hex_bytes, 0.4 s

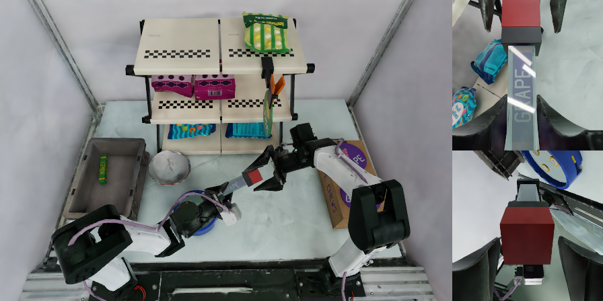R 93 752 410, -85 53 -1, 44 69 -57, 65. L 15 786 389, 75 5 66, 46 67 -58, 28. Camera 925, 1 83 56, 100 -1 0

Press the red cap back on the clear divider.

7ED80859581782871D3777FB80B7F88017F3806FFF
